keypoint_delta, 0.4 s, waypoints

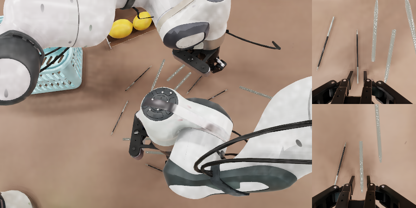R -47 826 205, 2 100 -1, 11 1 99, 28. L 61 833 486, -2 100 2, -76 -3 64, 28. Camera 851, -11 91 40, 99 12 0

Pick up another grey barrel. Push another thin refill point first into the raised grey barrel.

R497510500497501498498501507 L501506501507501493500499499
